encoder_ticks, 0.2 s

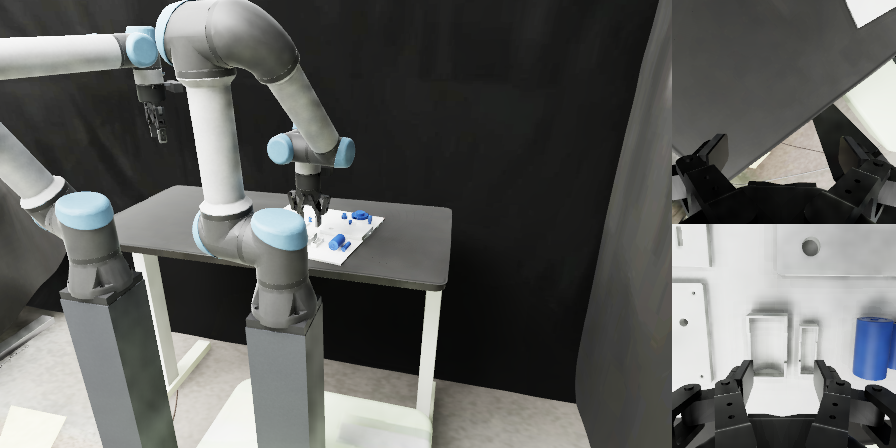R joints -192 -93 137 -134 -90 -2, 377 -196 82, 0 0 -100, -18 -98 0, 47. L joints -204 -118 115 -88 -89 18, 330 253 326, 2 1 -100, -67 -74 -3, 85. Camera -807 -576 585, 90 22 -38, 24 -97 -1
-140,990,3609,525,1023,2025,47,-274,711,3356,1042,1037,2250,85

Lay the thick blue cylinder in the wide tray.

-186,978,3621,521,1023,1980,47,-274,711,3356,1042,1037,2250,85
